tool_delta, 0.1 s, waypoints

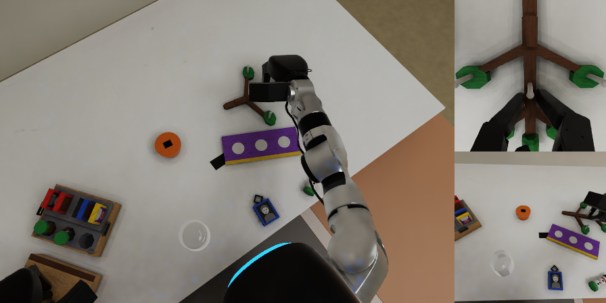R 109 756 436, -8 100 -3, -35 -1 93, 15, tips -4 86 144, 2 120 142, -47 55 75. L -387 710 -78, -6 97 -22, -44 17 88, 25, tips 12 84 134, 12 126 132, 55 59 66. Camera 765, -1 95 32, 100 1 0

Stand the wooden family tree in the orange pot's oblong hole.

R502500480500499500490 L506491477500500499510t500501500
